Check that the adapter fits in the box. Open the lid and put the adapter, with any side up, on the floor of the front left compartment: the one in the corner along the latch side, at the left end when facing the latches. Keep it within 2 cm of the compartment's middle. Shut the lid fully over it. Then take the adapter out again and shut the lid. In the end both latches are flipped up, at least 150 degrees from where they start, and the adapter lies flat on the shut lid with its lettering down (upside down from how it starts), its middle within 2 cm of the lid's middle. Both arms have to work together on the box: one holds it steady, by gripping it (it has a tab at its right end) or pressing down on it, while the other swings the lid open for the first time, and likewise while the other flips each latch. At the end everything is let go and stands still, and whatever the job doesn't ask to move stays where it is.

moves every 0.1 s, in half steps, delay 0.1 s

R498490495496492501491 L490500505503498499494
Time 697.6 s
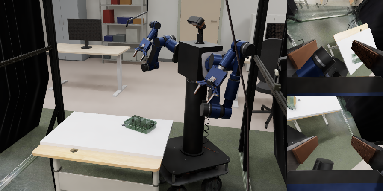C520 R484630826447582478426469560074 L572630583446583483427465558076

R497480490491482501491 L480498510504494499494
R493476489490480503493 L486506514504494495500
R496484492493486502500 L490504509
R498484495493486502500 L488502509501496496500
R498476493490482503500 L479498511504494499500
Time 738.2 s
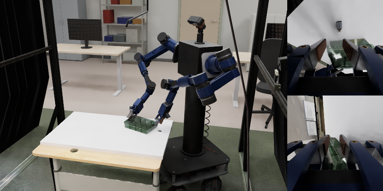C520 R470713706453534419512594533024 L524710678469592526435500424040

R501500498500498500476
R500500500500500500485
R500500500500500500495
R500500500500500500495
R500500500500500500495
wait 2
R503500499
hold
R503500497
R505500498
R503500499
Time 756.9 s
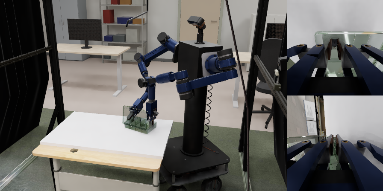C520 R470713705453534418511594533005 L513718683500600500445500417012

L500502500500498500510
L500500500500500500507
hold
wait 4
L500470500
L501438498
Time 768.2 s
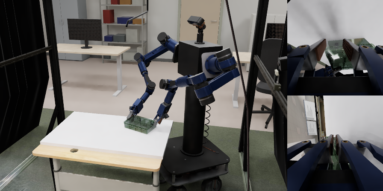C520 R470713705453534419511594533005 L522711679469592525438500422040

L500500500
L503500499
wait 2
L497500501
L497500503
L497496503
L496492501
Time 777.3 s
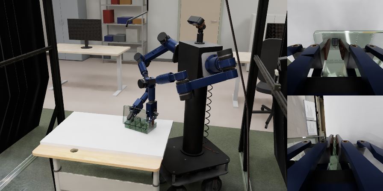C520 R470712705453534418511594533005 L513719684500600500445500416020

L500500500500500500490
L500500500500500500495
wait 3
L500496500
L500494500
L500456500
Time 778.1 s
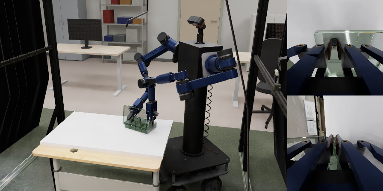C520 R470712705453534418511594533005 L513719685500600500445500416012

L500418500
L496402499
L496402499
L496444501
L496484501
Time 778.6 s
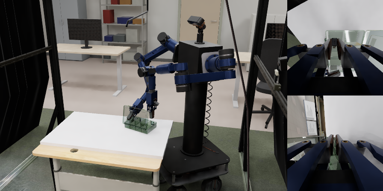C520 R470712705453534418511594533005 L513699685501600500445500417012

hold
hold
L500500500500498500505
L502502501500494500500
L506502502500490500500
L508502503500486500500
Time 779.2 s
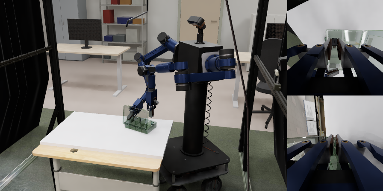C520 R470712705453534418511594533005 L513698685500600500448500415012

L510502502500482500500
L512504502500476500500
L511504504500472500500
L513504505500470500500
L517504506500468500500
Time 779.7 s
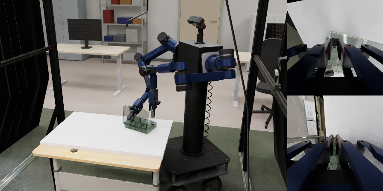C520 R470712705453534418511594533005 L516699686500600500467500405012

L517506506500466500500
L517506506500462500500
L519506507500460500500
L521504507500460500500
L521504506500458500500
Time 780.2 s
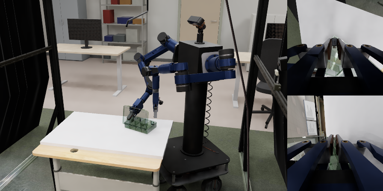C520 R470712705453534418511594533005 L520700687500600499503499400012

L521506506500458500500
L521506506500458500500
L521504507500458500500
L521504507500458500500
L521504506500460500500
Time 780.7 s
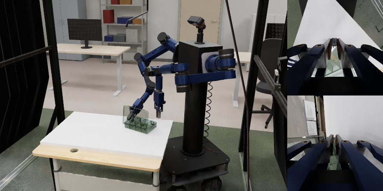C520 R470712705453534418511594533005 L526701689500600499543499410012

L519504505500460500500
L519504507500462500500
L517504506500464500500
L518504504500466500500
L518504504500470500500
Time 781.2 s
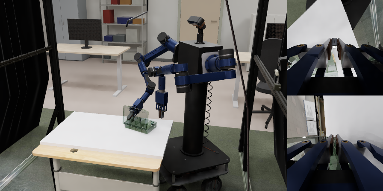C520 R470712705453534418511594533005 L530702690500600499573499432012

L515502505500474500500
L511502504500476500500
L509502503500480500500
L508502501500484500500
L506500500500488500500
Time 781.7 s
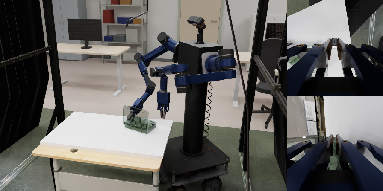C520 R470712705453534418511594533005 L534703691500600499587499450012

L504500501500492500500
hold
hold
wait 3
L498530499
L498588499
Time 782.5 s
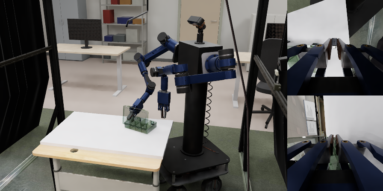C520 R470712705453534418511594533005 L534704691500600499589500454012

L506602500
L510554502
L506512502
hold
hold
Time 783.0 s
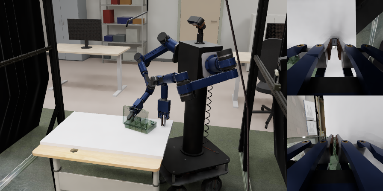C520 R470712705453534418511594533005 L535718691500600499589500454012

hold
L500504500
L500506500
L500504500500502500514
L500502500500502500513
L500500500500500500510
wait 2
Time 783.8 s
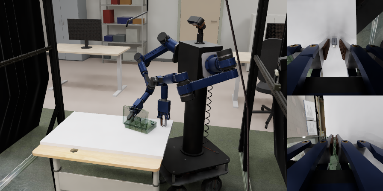C520 R470712705453534418511594533005 L535719691500600499589499454024

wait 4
L500472500
L500446500
L496436499
L496434499
L496462499
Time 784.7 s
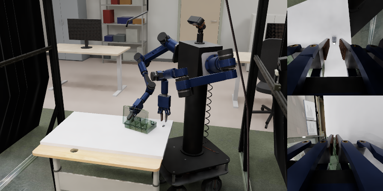C520 R470712705453534418511594533005 L535709692500600500588499453024

L496488499
hold
hold
hold
L491488488499514504523
L485476477497528509523
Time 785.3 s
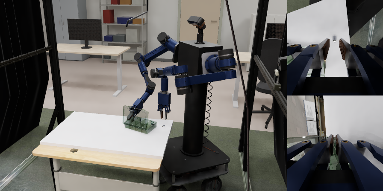C520 R470712705453534418511594533005 L535705691500600499587500451027

L480472472496532511515
L480472472494532511500
L480472472494532511500
L482472474496532511500
L480472472496532511500
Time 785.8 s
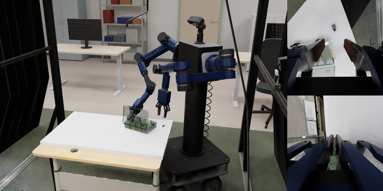C520 R470712705453534418511594533005 L530698684490599497569505428046

L479472469494532511500
L479474469494532511500
L479476469496532511500
L482480472497528509500
L485484477497522508500
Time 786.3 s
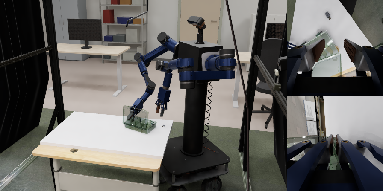C520 R470712705453534418511594533005 L525691677479598497543506410046

L484486479497520508500
L490492486498512506500
L493494485498512506500
L488492481496520505500
L485488477495522507500
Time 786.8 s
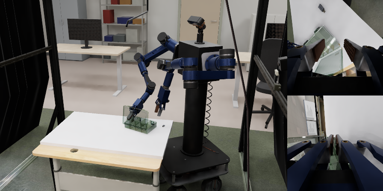C520 R470712705453534418511594533005 L522688672473596499527506404046

L485490476497520508500
L485492476497520508500
L485492476497520508500
L490494486499512504500
L491494484499512504500
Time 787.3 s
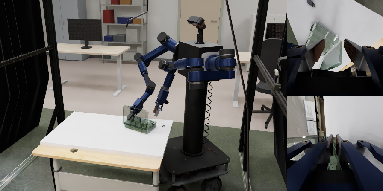C520 R470712705453534418511594533005 L518686666467594502508504400046

L488494481496520505500
L486494474495520507500
L491496484499510504500
L491494484499512504500
L488492481497520508500
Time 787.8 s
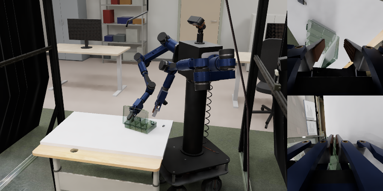C520 R470712705453534418511594533005 L515685662463593504493502400046

L486492474497520508500
L491496484499510504500
L487500500
L481500512
L477500515
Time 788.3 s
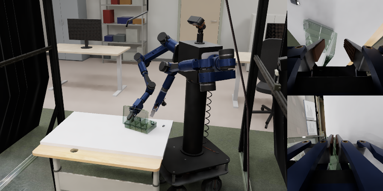C520 R470712705453534418511594533005 L512684659460591507483500402046

L475500516
L475500516
L477500517
L486500510
L502504513
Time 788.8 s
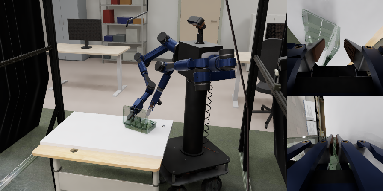C520 R470712705453534418511594533005 L505684663460591507483500402046

L510508520
L513510524
L508506518
L509510516
L512516515
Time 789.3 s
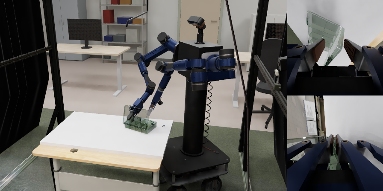C520 R470712705453534418511594533005 L507685667460591507483500402046

L514520516
L516520510
L518522502
L520522499
L515516499
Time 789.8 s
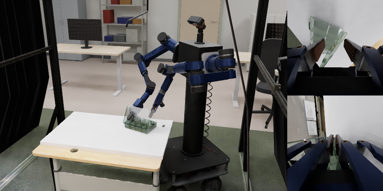C520 R470712705453534418511594533005 L511690669460591507483500402046

L513518505
L514522509
L515524512
L511520510
L510520512
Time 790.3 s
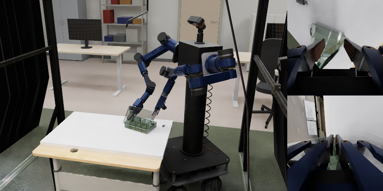C520 R470712705453534418511594533005 L514696671460591507483500402046

L510522512
L510524514
L509522512
L507524511
L507526511
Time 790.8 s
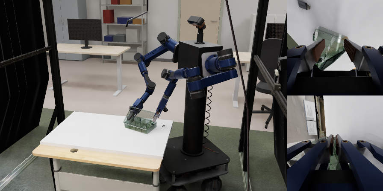C520 R470712705453534418511594533005 L517701674460591507482500402046

L509528510
L506520506
L506514506
L506514506
L512512502
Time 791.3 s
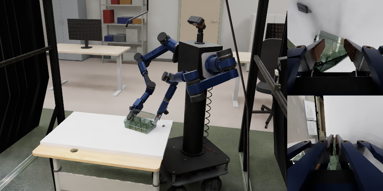C520 R470712705453534418511594533005 L518707676460591507482500402046

L518510498
L520508497
L522508499
L518506498
L517502493
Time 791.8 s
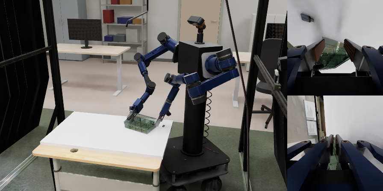C520 R470712705453534418511594533005 L523709676460591507482500402046

L511476493
L506452494
L478438520500500500530
L456434544500500500530
L445440546499502502521
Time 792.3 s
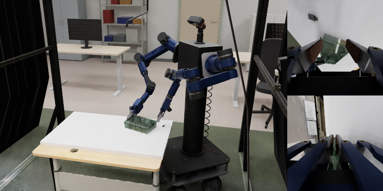C520 R470712705453534418511594533005 L522700678461592507483500401063

L448452539
L470474519
L492492505
hold
hold
